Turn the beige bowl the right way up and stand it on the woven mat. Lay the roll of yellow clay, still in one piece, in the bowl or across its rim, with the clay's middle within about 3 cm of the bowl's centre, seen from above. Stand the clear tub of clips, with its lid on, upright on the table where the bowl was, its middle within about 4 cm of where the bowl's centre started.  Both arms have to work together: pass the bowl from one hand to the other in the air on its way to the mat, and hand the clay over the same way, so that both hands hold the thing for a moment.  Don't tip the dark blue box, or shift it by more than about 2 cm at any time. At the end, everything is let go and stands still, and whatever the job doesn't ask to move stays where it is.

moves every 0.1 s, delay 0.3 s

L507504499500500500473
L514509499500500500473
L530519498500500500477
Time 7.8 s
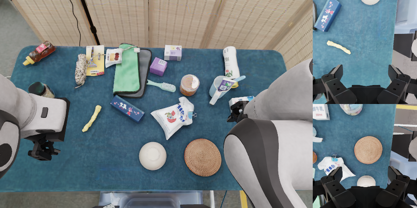C568 R565639279499600498503498400085e569554162 L441640279501600499502499400085e444553161

L539525498500500500486
L547531498500500500495
L548531499
L549532498
L550532498
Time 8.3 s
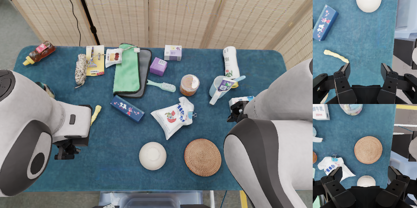C568 R565639279499600498503498400085e569554162 L457649277500600499501499400058e444552164

L550532497
L549531498
L549531498
L550531498
L547530498501500499500
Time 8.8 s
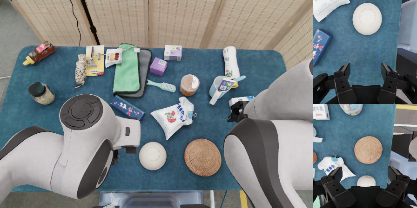C568 R565639279499600498503498400085e569554162 L483666275500600499501499400058e446548177

L544527499
L530519500
L521513500
L507505502
L501501501
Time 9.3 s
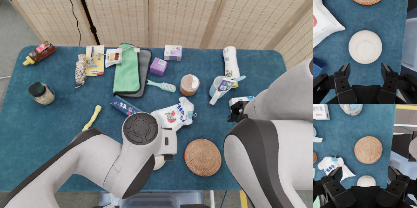C568 R565639279499600498503498400085e569554162 L506681273501600500501500400058e452546194

hold
hold
hold
hold
L500505500
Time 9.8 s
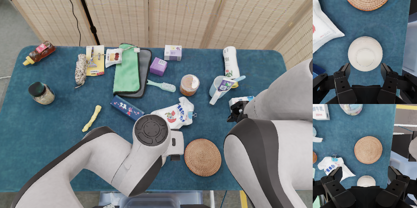C568 R565639279499600498503498400085e569554162 L507682273501600500501500400058e454547201

L500509500
L501520501
L501527501
L501529501
L501525501
L501516502
L501511501
L501505501
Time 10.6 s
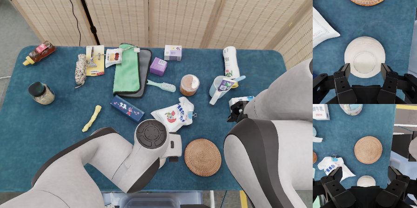C568 R565639279499600498503498400085e569554162 L507694273501600500501500400058e456548210

L501503501
L501502501500500500460
L500502501500500500460
L500502500500500500460
L500502500500500500460
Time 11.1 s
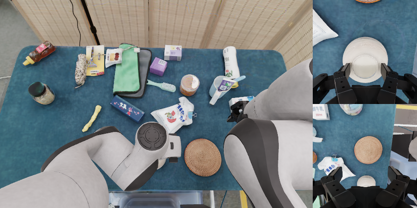C568 R565639279499600498503498400085e569554162 L508697274501600500501500400055e456549215

L500502500500500500460
L500502500499500500460
hold
hold
hold
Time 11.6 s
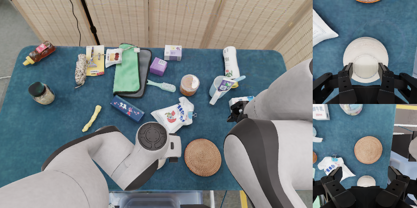C568 R565639279499600498503498400085e569554162 L508697274501600500501500400047e456549215

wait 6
L500496499
L500491499
L500478499
L501468500
L503468499498499495490
L505474499494499490490
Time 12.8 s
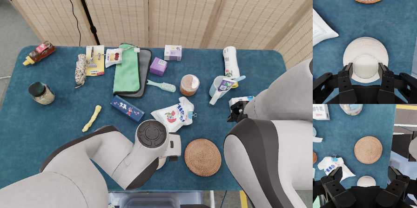C568 R565639279499600498503498400085e569554162 L507694274501600499501499400047e456548212

L507483500490498482490
L511486501487497478490
L514488500486497475490
R499501500500500501500 L514488500486497475490
R497504501502499508460 L514488502487497475490
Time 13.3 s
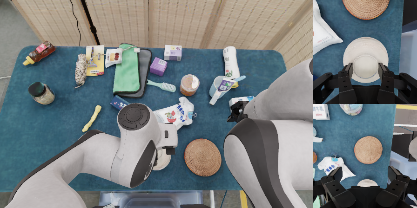C568 R565639279499600498503498400085e569554162 L510681274524596487503486401047e453547203

R495506502504499514460 L513488502487497476490
R494510503507499521460 L514489503487497476490
R491512503508498525463 L514489504487497475490
R491514503508498527473 L514489503487497475490
R492514504507498527482 L513488503487497476490
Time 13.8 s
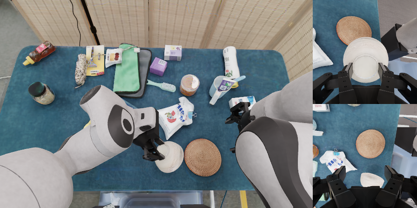C568 R563641280481598503504504400063e573555161 L517676274563570468498460408047e451548214

R491512505508498527491 L513488503487497476490
R492513505508498526500 L513488504487496476490
R493513504508498526500 L513490504487496476490
R493513504508498527500 L513490504487497476490
R495512505508498526500 L513490504488497476490
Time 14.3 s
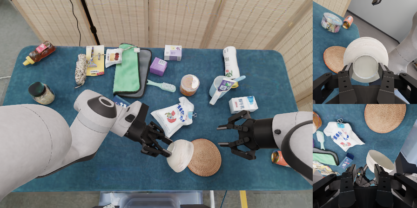C568 R559648281436575514501520402036e585556163 L524670275588526460481442421047e449556234

R496512505507498524500 L512490505488497478490
R497508505505499516500 L509492503491498484490
R498506504503499510500 L507493503495499489490
R498500501502500505500e498496514 L503494502499499495490
R501500501e495496507 L501496501
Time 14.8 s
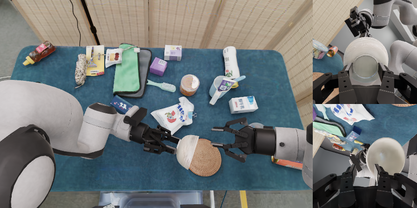C568 R556654282410539520493531405036e597554176 L529667277592481465461437433047e447569253

L500497500
L501497500
L501497500
L501498500
hold
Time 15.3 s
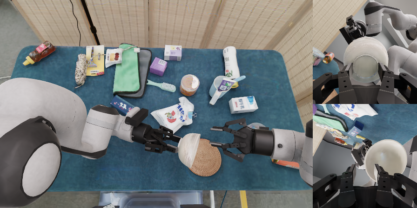C568 R555654283408535520492532406036e597553182 L530666277591476466459438433047e446573256

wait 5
R496501500
R492502501
R484505502
R478507504
R477507504
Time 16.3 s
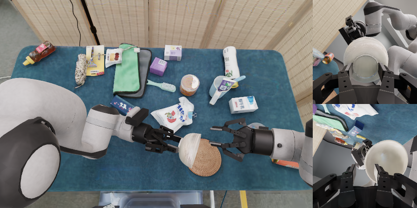C568 R554654283408534520492532406036e597553183 L530665277591476466459438433047e446572256

R479507504
R488504503500500499464
R493503501500500499464
R498501501500500500467
R499501500500501500477e495498503
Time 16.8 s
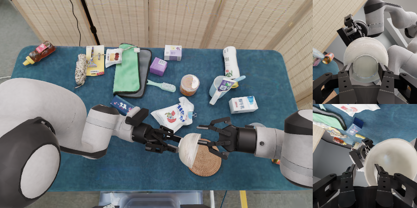C568 R543657285408535519492532406033e597552186 L530665277591476466459438433047e446572256

R500501500500500500486
R501500500500500500494
R501500500500500500494
R500500500500501500494
hold
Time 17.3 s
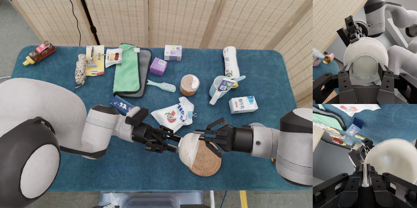C568 R543658285408535519493532406007e596551188 L530665277591476466459438433047e446572256

hold
hold
hold
L500500500500500500519
L500500500500500500519
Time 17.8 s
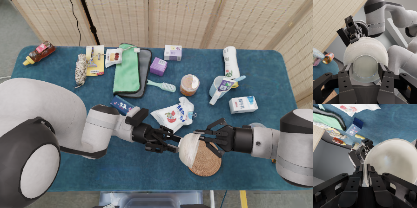C568 R543658285409535520492533406007e596551188 L530666277591476466459438433047e446572256

R501501501499500499494 L495501501500500500519
R501501499499499498494 L491503503499500501512
R506508499496499491494 L476507509499498505500
R510514500494499484494 L466509512500496508500
R512518500493498478494 L455511514501491515480
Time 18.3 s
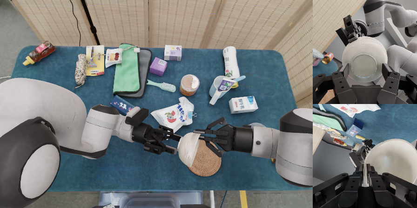C568 R543658285409537520492532406006e595551187 L529666277591477466459438433066e445571255

R513520500491499475494 L453512512500488520480
R515523499490499473494 L453512510500486524483
R514525498490499473494 L454512511500486524492
R514526499490499473494 L453513512501486525500
R514524500490499474494 L452513511501486525500
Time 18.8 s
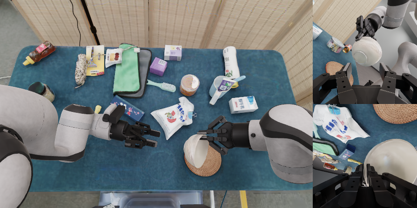C568 R550668286431572511504519402006e588549188 L507672284598505482490431428046e441562244

R513524500490499474494 L452513510500486524500
R513525500490499473494 L453513510500486524500
R512525500490499473494 L452514511500486524500
R511525501491499473494 L452512511500486524500
R510525502493499478494 L452512510500486524500
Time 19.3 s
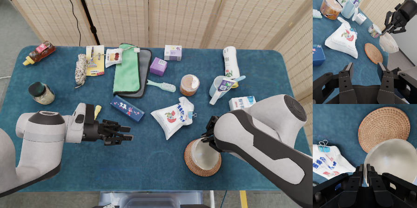C568 R556681285473596495509497400006e576546199 L481680291587549507540440431046e440550222

R508527501494499483494 L452513510500486525500
R506523501496499491494 L452513510500486525500
R504520501499500496494 L452513511500486524500
R502511500 L454512510501486523500
R502506499 L456513510500487522500
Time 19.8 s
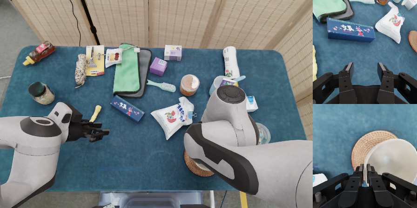C568 R560695285508598482507482402006e567547215 L454686297552581527578468446046e442547211

R502502500499499500524 L468510507500490516500
R502501500499499500524 L479507506500493510500
R502501499499500500523 L490502503501496504500
R501501499500500500514 L497501501
R501501499500500499505
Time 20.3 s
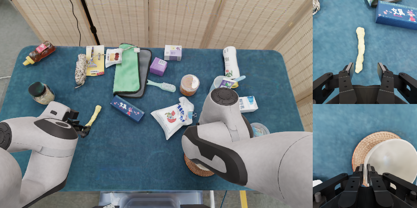C568 R560698286508598482507482402016e565549220 L435691301516593534592498462046e443548215

L498500501
L498500501
L498500501
hold
hold
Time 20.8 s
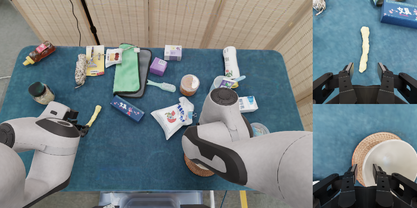C568 R560698285508598482507482402030e565548219 L434691301515593535593499463046e443548217

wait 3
R500492501 L500506502499501500500
R500485503 L501512504
R500471504 L503524510500503500500
R500464503 L504532513501505500500
R500473501 L505531513501504500500
R500485500 L503525511500503500500
R500498499 L502512507
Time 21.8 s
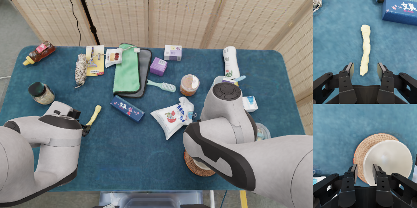C568 R560688287509598483507482402030e567547214 L435700304516593533591499459046e443551226

L502507504
L501502502501500500460
L501500501501500500460
L501500500500500500460
L501500500500500500467
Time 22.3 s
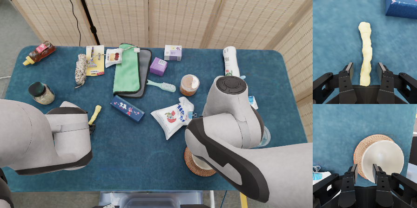C568 R560685287509598482507482402030e568546209 L436708307517593533590499457042e443557237

L502500499500500499476
L502500499500501499482
L502500499500501499482
L502500499500500500482
hold
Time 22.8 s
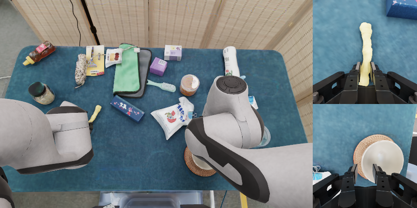C568 R560685287509598482507482402030e568546209 L436708307517593533590499457018e443557238

hold
hold
hold
hold
L501495499
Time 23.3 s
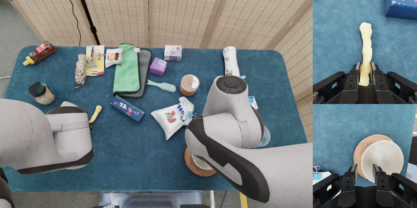C568 R560685287509598482507482402030e568546209 L436708307517593533590499457018e443556236

L502489499500501500490
L514478496500504500490
L524472494500507500490
L543473487500511499490
L551478484500514499490
L555481484500515499490
L554480485501515500490
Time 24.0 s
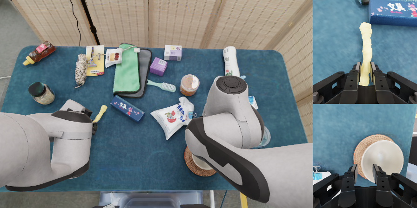C568 R560685287509598482507482402030e568546209 L448699304522593531585498447018e446552226

L555481485501515500490
L555483484500515500490
L556485485500515499490
L555485486500514499490
R497496499500499504500 L556485486501514499490
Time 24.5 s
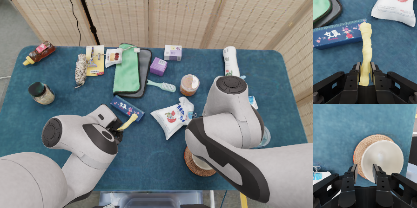C568 R560685287509598482507482402030e569546208 L480690294531592523564497423018e451548212

R494491497501499508500 L557485487501515499490
R489481493502499517514 L558487487501515499490
R485475490503498523514 L558488487500515499490
R483473489504497526512 L556491488500514500490
R483474490504497525500 L553492490500513499490
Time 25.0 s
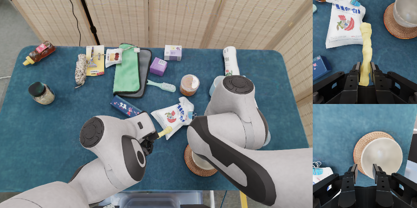C568 R558681286497599484510484402032e571546203 L511683285538591512539496408018e454547206

R486482493502498518500 L537494495501509499490
R491488497501499511500 L525495497501505499490
R495497499500500504500 L508497501
R498499500 L503498503
L499499505
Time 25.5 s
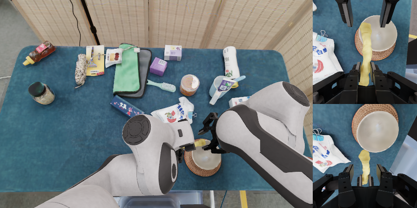C568 R551669281462592488518495402044e579547189 L534680278541591504518496402018e458548208

L499499505
L499498504
L500498504
L500499503
L500499502
hold
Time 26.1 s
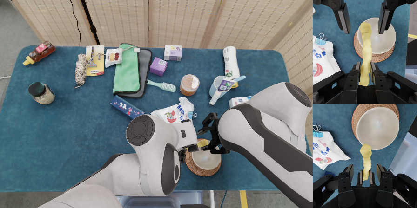C568 R550669281461591488517495402044e580547189 L535680278541591504518496402018e458548209

hold
hold
R498504499
R496507498
R492516497
R489522496
